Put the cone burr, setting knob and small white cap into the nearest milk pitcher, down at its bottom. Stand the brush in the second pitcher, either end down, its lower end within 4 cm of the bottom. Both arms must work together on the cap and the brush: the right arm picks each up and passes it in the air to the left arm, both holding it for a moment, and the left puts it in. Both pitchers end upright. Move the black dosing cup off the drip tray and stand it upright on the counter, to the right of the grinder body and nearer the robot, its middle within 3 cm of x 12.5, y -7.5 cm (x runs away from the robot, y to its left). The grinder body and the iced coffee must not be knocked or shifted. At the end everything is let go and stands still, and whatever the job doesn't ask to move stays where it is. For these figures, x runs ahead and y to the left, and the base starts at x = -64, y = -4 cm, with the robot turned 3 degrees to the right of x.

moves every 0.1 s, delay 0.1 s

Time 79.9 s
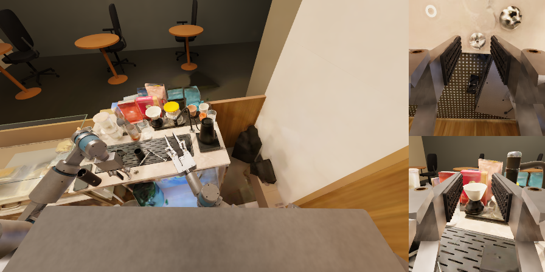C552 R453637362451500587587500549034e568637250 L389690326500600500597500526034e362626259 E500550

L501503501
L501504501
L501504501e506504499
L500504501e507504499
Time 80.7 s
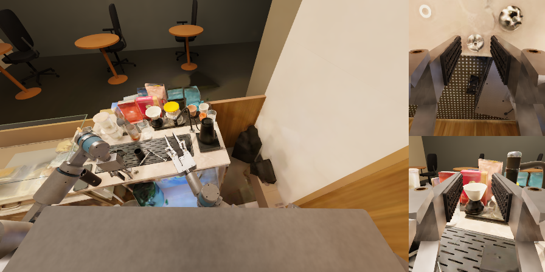C552 R453637362451500587587500549034e568637250 L389692327500600500597500526034e364627258 E500550

L500503500
L500503500
L500503500
L500503500
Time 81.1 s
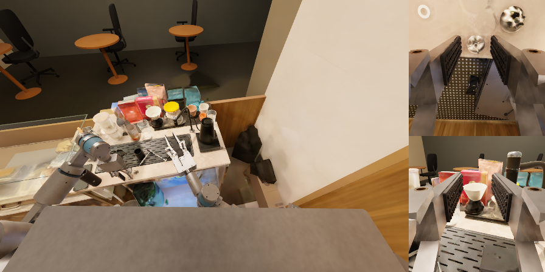C552 R453637362451500587587500549034e568637250 L389693327500600500597500526034e364628258 E500550

L500503500
L500503500e506504498
L500500500
L500500500
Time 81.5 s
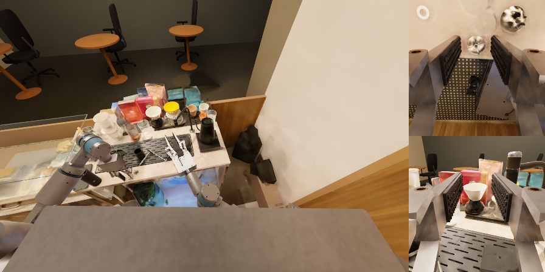C552 R453637362451500587587500549034e568637250 L389694327500600500597500525035e365628258 E500550

L500500499
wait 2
L500499500
L500498500
L500498500500501500478
L501500500500501500478
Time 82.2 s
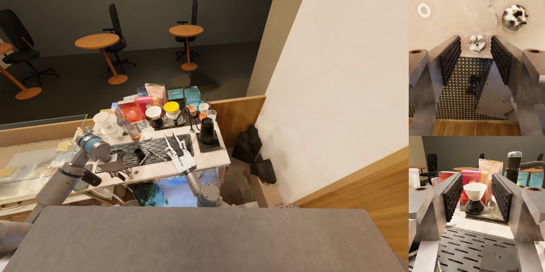C552 R453637362451500587587500549034e568637250 L389693326500600500597500526031e366628258 E500550

L500500500500500500487
L500500500500500500493
L500500500500500500493
L500500500500500500493
L499480500
L499461501
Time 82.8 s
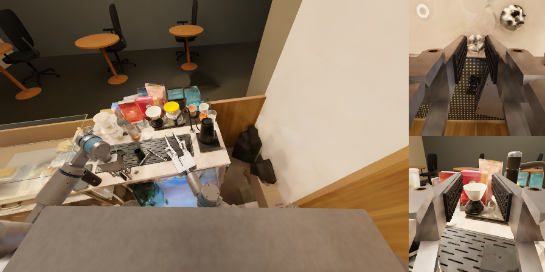C552 R453637362451500587587500549034e568637250 L389692326500600500597500525020e366628259 E500550

L492452506
L485449509
L477451512
L472453515
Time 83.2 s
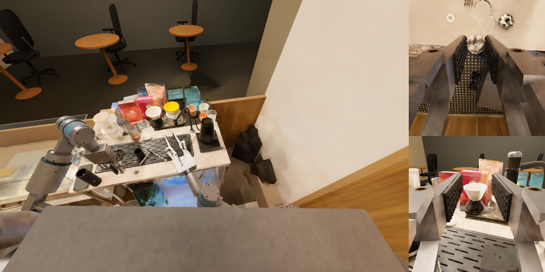C552 R453637362451500587587500549034e568637250 L385672328500600500597500525020e363623268 E500550

L474457515
L475461514
L486479507
L497495502
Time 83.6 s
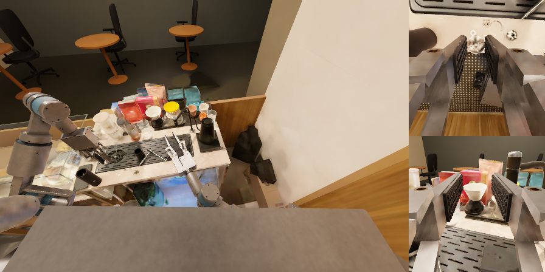C552 R453637362451500587587500549034e568637250 L374655334500600500597500525020e359615277 E500550

hold
hold
L497501503e499499501
L489503513501498500490e495495502
L477506524501496500490e490489504
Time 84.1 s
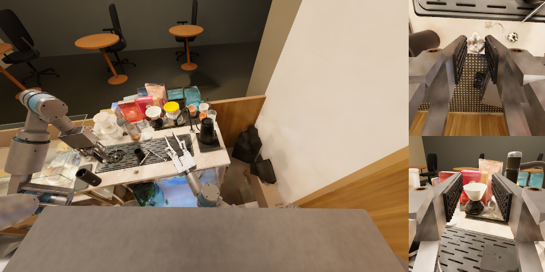C552 R453637362450500587587500550034e568637250 L372655336500600500597500526020e357612278 E500550

L465508532502495500490e487485505
L453508537503494501490e484482505
L442509538504493501490e483479505
L434507536505492501490e482477504
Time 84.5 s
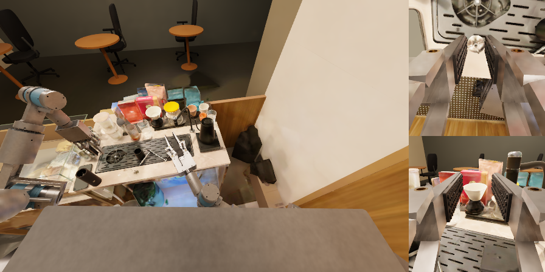C552 R453637362450500587587500550034e568637250 L356659349500600503595499532020e352606280 E500550

L429507530505491502490e483477503
L429504523505492503490e485478502
L437502515504493503490e487481501
L451502508503494502490e491486501
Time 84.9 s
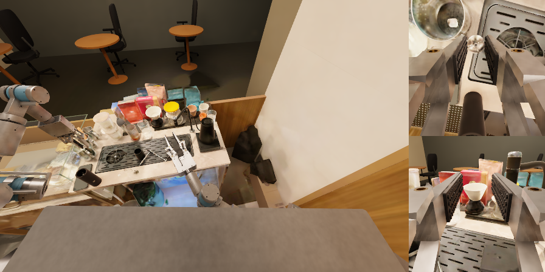C552 R453637362450500587587500550034e568637250 L327662361496599510590499543020e346598281 E500550

L471501504502497502490e495492500
L489501500e498497500
L497500500
hold
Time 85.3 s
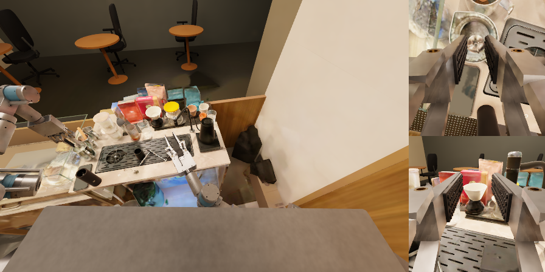C552 R453637362450500587587500550034e568637250 L316662363493599512589500547020e343595281 E500550

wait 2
L499506500
L498512500
L498514500500499499490
L499510500
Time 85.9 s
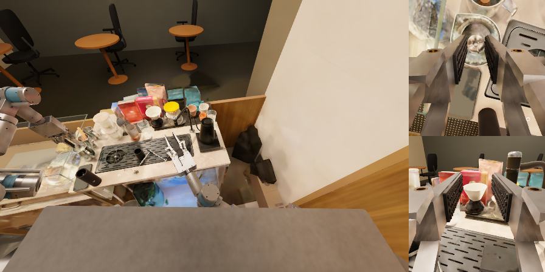C552 R453637362450500587587500550034e568637250 L315664363493599513588500547020e343595281 E500550

L500510501
L499513502
L499510501
L499509501
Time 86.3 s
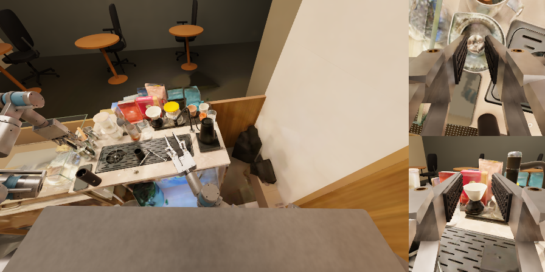C552 R453637362450500587587500550034e568637250 L315669364494599513588500548020e344596281 E500550

L499512501
L500510501
L500510501
L499509501
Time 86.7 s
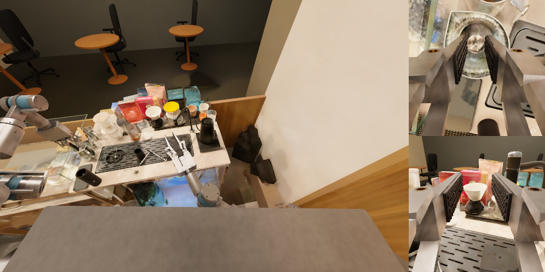C552 R453637362450500587587500550034e568637250 L315673364494599513588500548020e345597281 E500550

L500508501
L500508501
L500507501
L499506501
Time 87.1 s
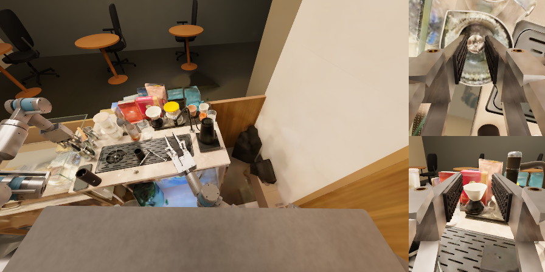C552 R453637362450500587587500550034e568637250 L314677365494599513588500548020e346598281 E500550

L499506501
L500505501
L500504500
L500504500
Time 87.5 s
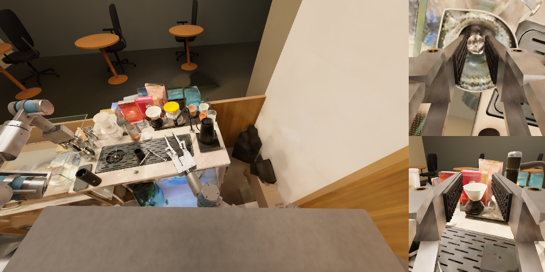C552 R453637362450500587587500550034e568637250 L314679365494599513588500548020e346598281 E500550

L500503500
L500503500
L499504500
L500504501
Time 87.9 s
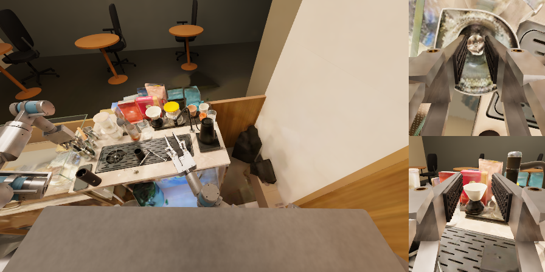C552 R453637362450500587587500550034e568637250 L314680365494599513588500548020e346598281 E500550

L500504501
L500504500
L500503500
L499503501
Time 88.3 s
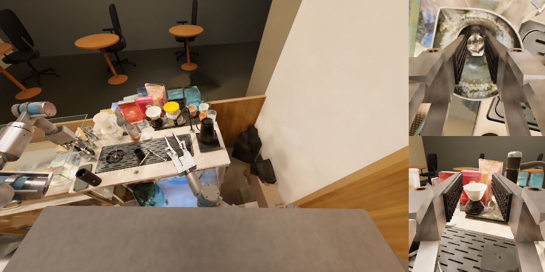C552 R453637362450500587587500550034e568637250 L314682365494599513588500548020e347599281 E500550

L499504501
L500503500
L500503500
L500502500500500500514
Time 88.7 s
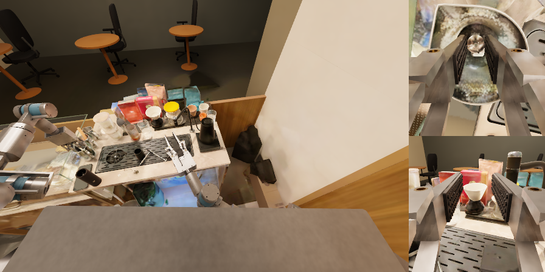C552 R453637362450500587587500550034e568637250 L314683365494599512588500548020e347599282 E500550

L500500500500500500507
hold
hold
hold
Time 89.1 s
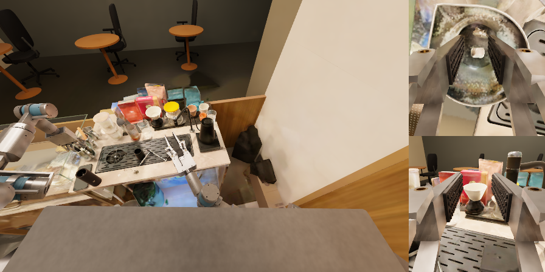C552 R453637362450500587587500550034e568637250 L314684365494599512588500548028e347599282 E500550

hold
hold
hold
hold
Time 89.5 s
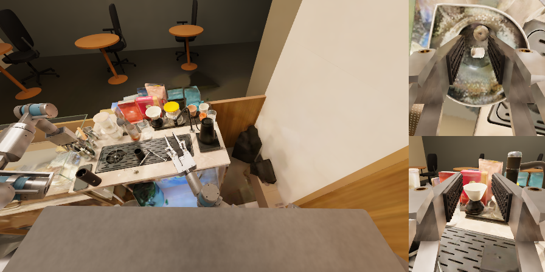C552 R453637362450500587587500550034e568637250 L314684365494599512588500548027e347599282 E500550

hold
L500495498
L499489496
L499483495
L500480496
L500475496
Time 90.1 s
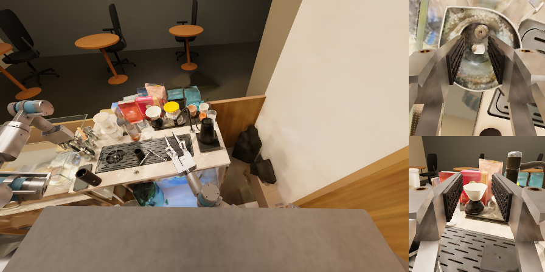C552 R453637362450500587587500550034e568637250 L314678364494599512588500547027e345598281 E500550

L501473495
L502469495
L502467495
L510463494
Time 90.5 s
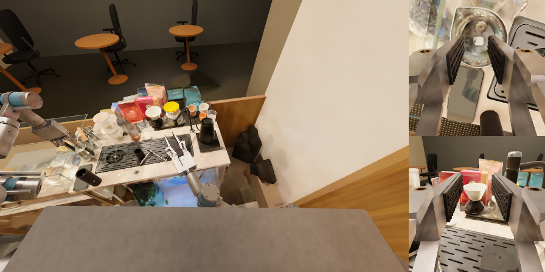C552 R453637362450500587587500550034e568637250 L315666361494599512588500547027e343596279 E500550

L518459491
L520469492500501500512
L518480493499501500512
L510490497500500500508
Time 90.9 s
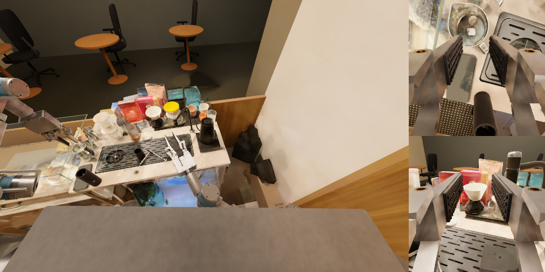C552 R453637362450500587587500550034e568637250 L321651358493599512588500547034e342594279 E500550

L502498499
hold
hold
hold
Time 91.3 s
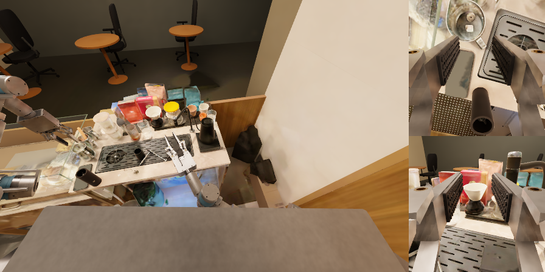C552 R453637362450500587587500550034e568637250 L323649358493599512588500547038e343596279 E500550

L514511499498502501500e505507501
L552537493494506502500e517525500
L598563482491510502500e532544496
L632575467491513500500e544556490
L646567453494514496500e549557482
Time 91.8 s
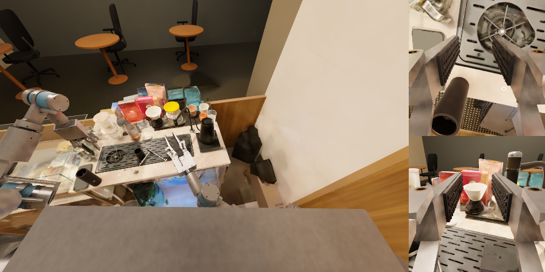C552 R453637362450500587587500550034e568637250 L353668353492600505592506538038e352607278 E500550

L628545449496511493500e544546479
L584524462498506494500e530528484
L532509484499502497500e511511492
L505502497
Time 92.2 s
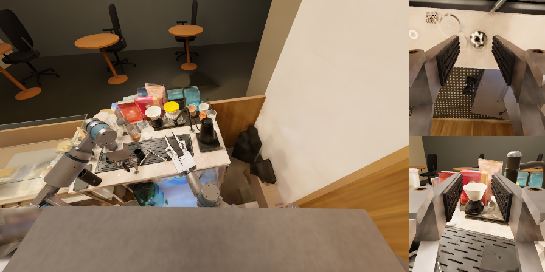C552 R453637362450500587587500550034e568637250 L397685336500600500597500526038e367624272 E500550

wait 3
L500502499
L500503500
L500504500
L500504500
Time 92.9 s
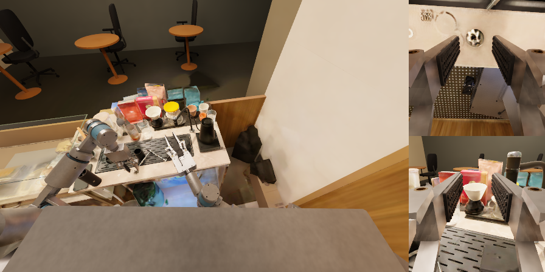C552 R453637362450500587587500550034e568637250 L398685336500600500597500526038e367624271 E500550

L500504500
L500503500
L500503500
L500504500
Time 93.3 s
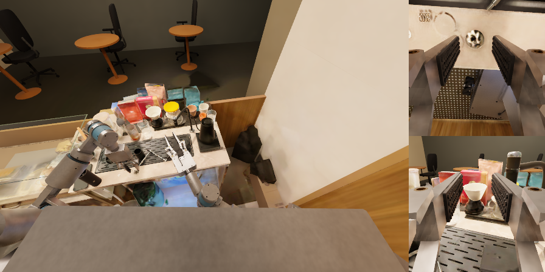C552 R453637362450500587587500550034e568637250 L398686336500600500597500526038e367624271 E500550

L500504500
L500504500
L500503500
L500503500
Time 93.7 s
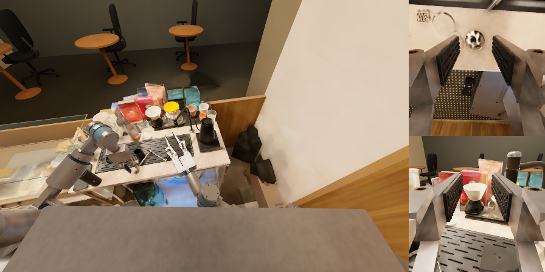C552 R453637362450500587587500550034e568637250 L398688336500600500597500526038e367625270 E500550

L500504500
L500504500
L500503500
L500503500
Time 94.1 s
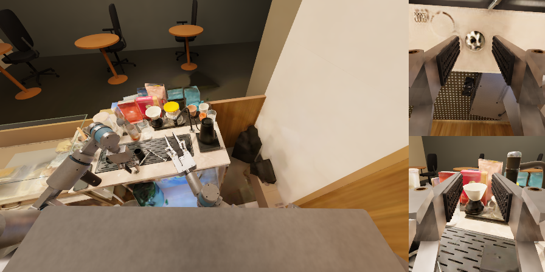C552 R453637362450500587587500550034e568637250 L397689336500600500597500526038e367625270 E500550

L500504500
L500504499e505504497
L500503500e505504497
L501504500
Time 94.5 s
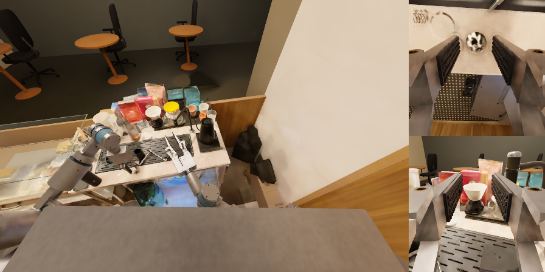C552 R453637362450500587587500550034e568637250 L397691336500600500597500526038e368625269 E500550

L500504500
L500503500
L500502500
L500503500
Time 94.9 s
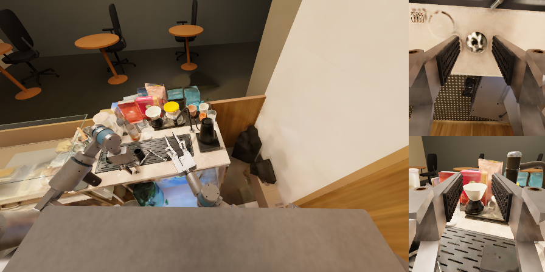C552 R453637362450500587587500550034e568637250 L397692336500600500597500526038e368626268 E500550

L500504500
L500502500
L500502500
L500503500
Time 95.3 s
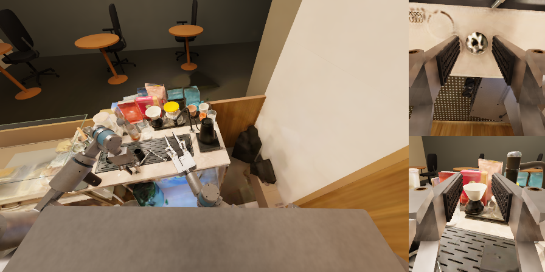C552 R453637362450500587587500550034e568637250 L397693336500600500597500526038e368626268 E500550

L500503500
L500502500
L500500500
hold
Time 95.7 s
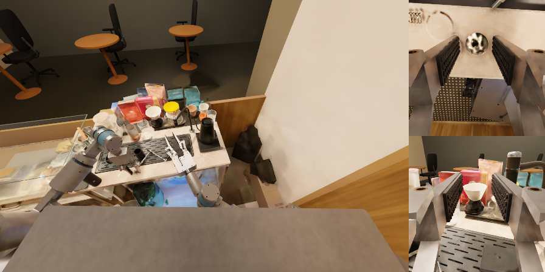C552 R453637362450500587587500550034e568637250 L397694336500600500597500526038e368626268 E500550

L500500500
hold
L500499499
L500498499
L500499500500500500480
L500500500500500500480
L500500500500500500488
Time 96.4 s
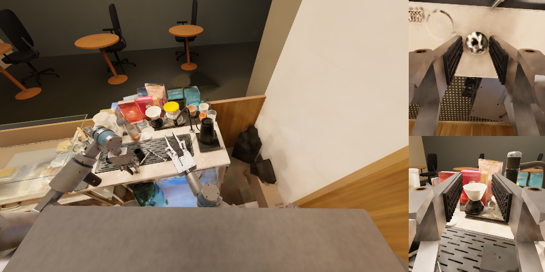C552 R453637362450500587587500550034e568637250 L397693335500600500597500526026e368626268 E500550

L500500501500500500493
L500500500500500500493
L500500500500500500493
L499480500
L498461500
L491452504
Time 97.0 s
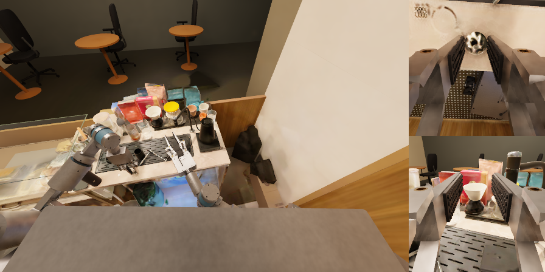C552 R453637362450500587587500550034e568637250 L397688335500600499597501526026e368625270 E500550

L484449507
L477451509
L471454511
L471458512
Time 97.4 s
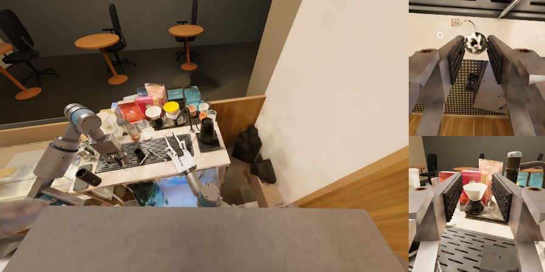C552 R453637362450500587587500550034e568637250 L389667338500600500597500526026e365618278 E500550

L474462510
L486479506
L497495501
hold
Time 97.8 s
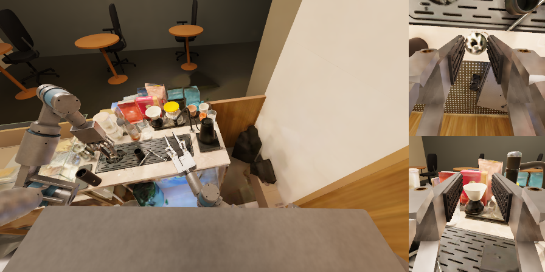C552 R453637362450500587587500550034e568637250 L380654341500600500596500526026e361611284 E500550

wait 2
L497502503e498499500
L486504511500499500490e494495500
L472506520501496500490e488491500
L458508526502494500490e483487499
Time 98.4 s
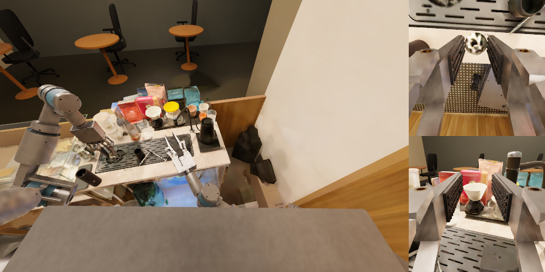C552 R453637362450500587587500550034e568637250 L377656344500600500596500527026e359610284 E500550

L444509530503494501490e480483498
L433509530503493501490e479481498
L426507527505492502490e479480497
L420505522505491502490e479480495
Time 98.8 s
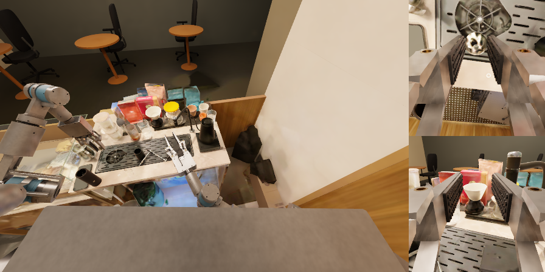C552 R453637362450500587587500550034e568637250 L351660356499600504593500536026e351602283 E500550

L424503515505492502490e481480495
L433500509505494503504e484483495
L447500504503495503500e488487496
L468499501502496501490e493492498
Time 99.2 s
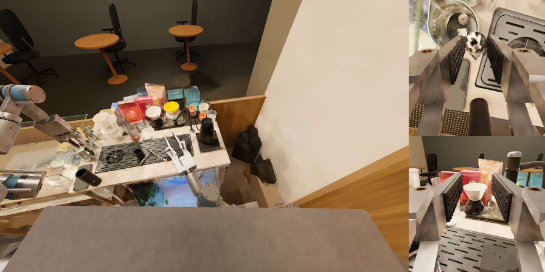C552 R453637362450500587587500550034e568637250 L319662362494599511589500546026e343595281 E500550

L489499501e498498499
L498500500
hold
hold
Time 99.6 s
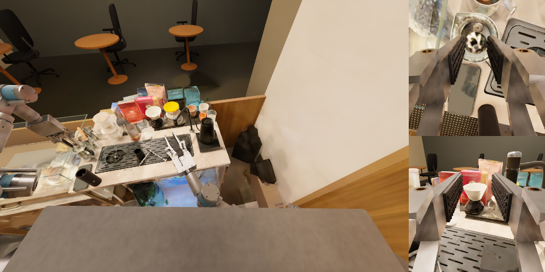C552 R453637362450500587587500550034e568637250 L315662362494599512588500547026e342593281 E500550

L500500500500500500504
L499506500500500501490
L499513500500501501493
L499514500500501500493
L499510500500500500493
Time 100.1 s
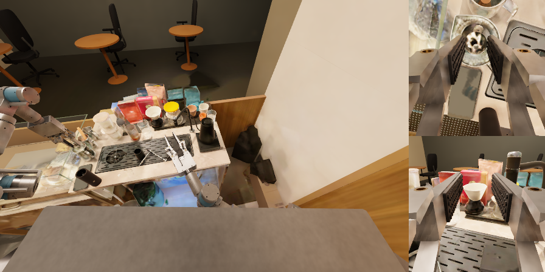C552 R453637362450500587587500550034e568637250 L315664363493599513589500547026e342594280 E500550

L499510501
L499513501
L499511501
L499510501
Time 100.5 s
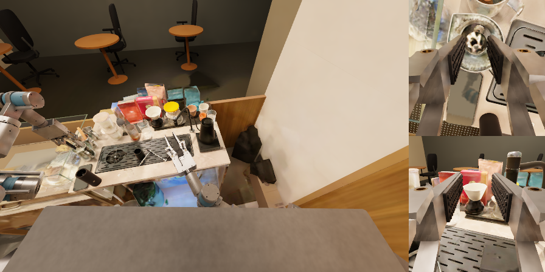C552 R453637362450500587587500550034e568637250 L314669363493599513588501547026e343596280 E500550

L499511501
L500510501
L500509501
L499509501
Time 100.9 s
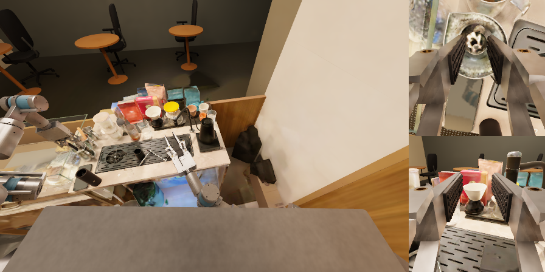C552 R453637362450500587587500550034e568637250 L314673364493599513588500547026e344597280 E500550

L499508501
L499507501
L500506501
L500506501
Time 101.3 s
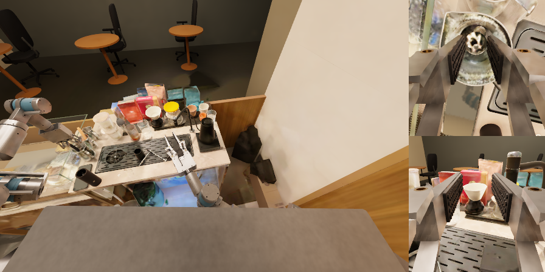C552 R453637362450500587587500550034e568637250 L314676364493599513588501547026e345597280 E500550

L499506500
L499505500
L500504501
L500504501
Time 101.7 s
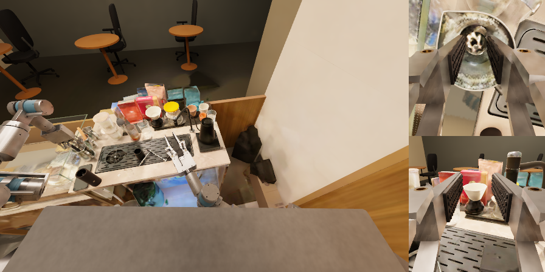C552 R453637362450500587587500550034e568637250 L314678364493599512588501547026e345598280 E500550

L500503500
L499503500
L499503501
L500503501
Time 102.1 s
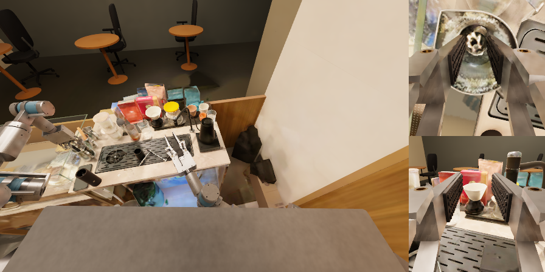C552 R453637362450500587587500550034e568637250 L314680364493599512588501547026e345598281 E500550

L500504500
L500504500
L499503500
L499503501
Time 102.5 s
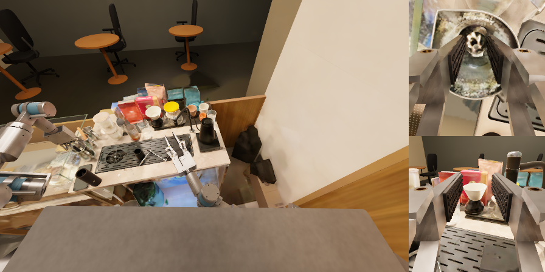C552 R453637362450500587587500550034e568637250 L314681365493599512588501547026e346598281 E500550

L500503501
L500503500
L500503500
L500501500500500500514
